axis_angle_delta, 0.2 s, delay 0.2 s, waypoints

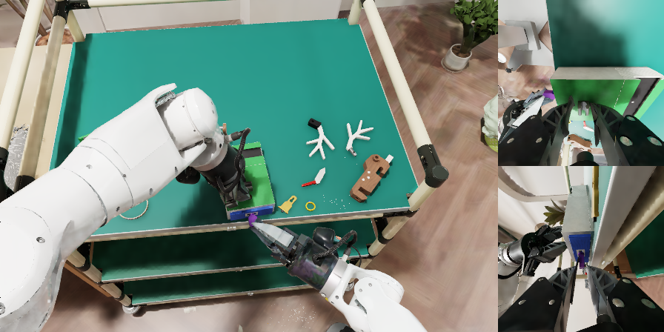R 469 -40 21, 62 78 4, -1 6 -100, 20. L 539 -25 55, 3 -40 -92, 100 9 -1, 28. Camera 179 6 746, 51 -5 -86, -9 -100 1

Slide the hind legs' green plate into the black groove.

right position: -0.9 -1.1 0.0; rotation: 0.78 0.31 0.54 0.5; gripper: 2.0
left position: 0.2 2.0 3.0; rotation: -0.11 -0.22 0.97 12.4; gripper: 3.5
